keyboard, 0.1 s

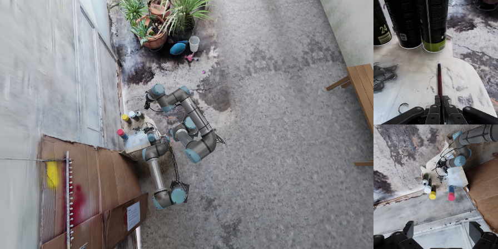R -320 1370 501, -46 89 4, -15 -3 -99, 87. L -471 2221 465, -28 81 52, 88 0 48, 7. Camera 2235, 0 97 23, 100 0 0

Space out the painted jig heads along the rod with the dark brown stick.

L> z14
